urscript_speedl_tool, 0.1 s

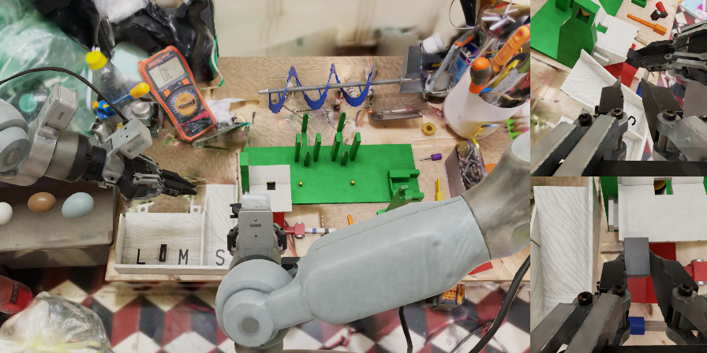R -19 763 290, -2 77 64, 100 1 3, 18. L -124 674 310, 78 63 2, 32 -36 -87, 15. Camera 844, -1 90 44, 100 1 0

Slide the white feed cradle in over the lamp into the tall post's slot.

speedl(in_tool([0.016, -0.001, 0.013, 0.00, 0.00, 0.00]), a=5) # right
rq_move(255) # right
speedl(in_tool([0.000, 0.000, 0.000, 0.00, 0.00, 0.00]), a=5) # left
rq_move(212) # left
